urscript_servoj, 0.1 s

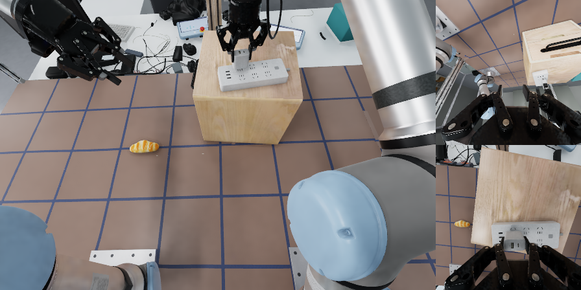R joints 105 -57 35 -69 -91 9, 649 -82 410, -1 0 -100, 11 -99 0, 48. L joints -75 -105 -55 -140 54 -46, 514 204 496, -23 -67 -71, 94 -34 0, 55. Camera 177 -21 796, 43 3 -90, -2 -100 -5
servoj([1.8248, -0.9951, 0.6182, -1.1981, -1.5917, 0.1491]) # right
rq_move(116) # right
servoj([-1.3084, -1.8338, -0.9514, -2.4385, 0.9352, -0.8025]) # left
rq_move(97) # left

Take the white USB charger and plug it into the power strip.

servoj([1.8247, -1.0047, 0.6526, -1.2228, -1.5918, 0.1493]) # right
rq_move(230) # right
rq_move(96) # left
